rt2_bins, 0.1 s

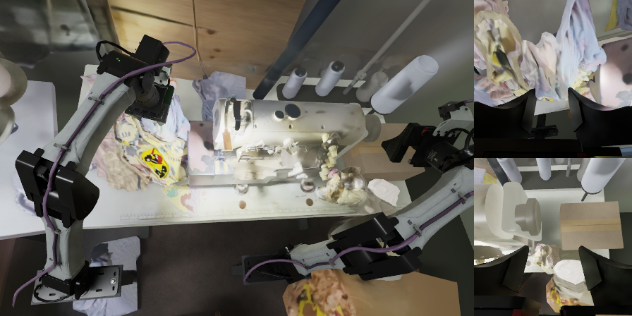R 272 -557 309, 83 -1 -55, -2 -100 -1, 87. L 412 90 172, 31 -9 -95, -27 -96 0, 52. Camera 3 -3 852, 38 -19 -90, -8 -98 17

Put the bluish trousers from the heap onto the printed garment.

0 128 128 128 128 128 128 0 129 128 125 128 128 128 102
